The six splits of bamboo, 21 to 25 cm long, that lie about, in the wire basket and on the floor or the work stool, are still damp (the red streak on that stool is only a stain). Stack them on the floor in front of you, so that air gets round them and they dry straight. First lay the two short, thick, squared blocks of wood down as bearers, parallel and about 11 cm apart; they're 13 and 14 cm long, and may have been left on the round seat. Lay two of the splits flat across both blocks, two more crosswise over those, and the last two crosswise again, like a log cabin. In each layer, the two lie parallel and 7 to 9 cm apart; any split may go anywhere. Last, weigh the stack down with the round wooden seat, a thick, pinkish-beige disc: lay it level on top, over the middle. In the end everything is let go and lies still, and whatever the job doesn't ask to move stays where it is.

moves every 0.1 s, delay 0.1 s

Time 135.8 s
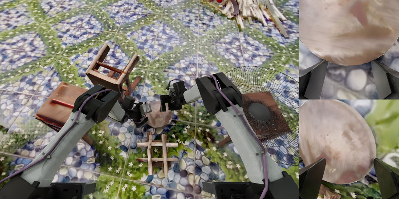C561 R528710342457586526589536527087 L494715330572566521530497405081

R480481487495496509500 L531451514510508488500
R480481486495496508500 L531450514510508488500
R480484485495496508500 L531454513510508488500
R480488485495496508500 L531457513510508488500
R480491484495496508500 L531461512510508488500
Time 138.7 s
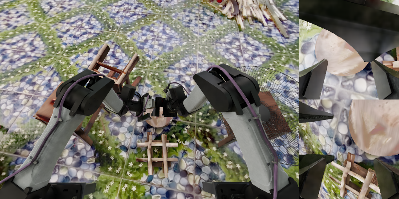C561 R513687323445578531583553516087 L504685328585552508503510401081

R512497496508510499500 L496504450495506500500
R511496496508510499500 L496504451495505500500
R511496496508511499500 L495505452495505500500
R511498495508511499500 L494506454495504501500
R512499495508512499500 L492508454495503502500
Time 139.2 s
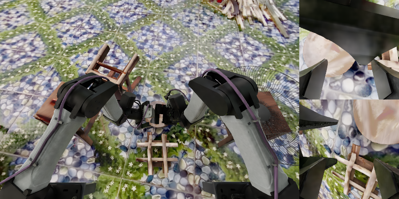C561 R512686313444576534583554514087 L505685316586551504499511401081

R513502494507512499500 L491508454495503502500
R514504493506512499500 L491508455495503502500
R515508490505513498500 L490511453494503503500
R518513485504513498500 L488513451494502504500
R519514483503513497500 L485518447493502505500
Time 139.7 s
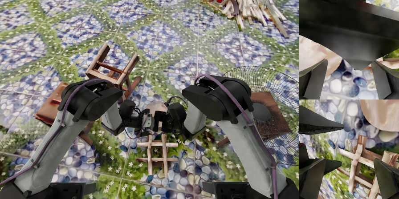C561 R510684304443573537581557512087 L505685305587550502496511401081

R520515483503514497500 L481522444491502505500
R519513485503514498500 L479525443491503506500
R517510487504515499500 L475529440490503507500
R519511487504515498500 L473532437489502508500
R521512488504516497500 L471532438488502509500
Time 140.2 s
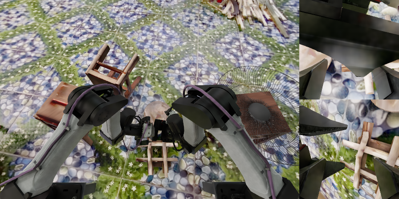C561 R508685293443572539580559509087 L505685295587549500493512401081

R523511495504515496500 L473528449489501508500
R524512497503514496500 L474525455490501508500
R523511500504513496500 L474525458491501508500
R523512498503511495500 L474526456490502509500
R524513496503510494500 L472527454489502509500
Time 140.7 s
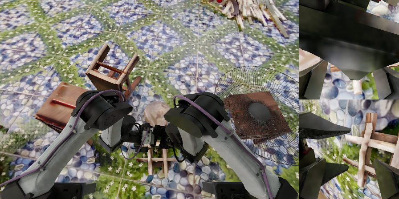C561 R507686287443570543579561505087 L504687288587549499492511401081

R524512500503510494500 L472526457489502509500
R525515502503510494500 L472527460489501509500
R526517503503510494500 L473528461490501509500
R527519502502510493500 L473530461490501510500
R525518503503510493500 L473529462490502510500
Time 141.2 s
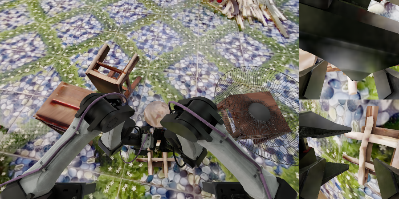C561 R507687284444571543579561504087 L504689285587550498492511401081

R523514506503509494500 L474526465490502509500
R523512509504509494500 L474524467490501509500
R524511510504509494500 L473524467490501509500
R524511510503509494500 L473524467490501509500
R524511510503509494500 L473524467490501509500
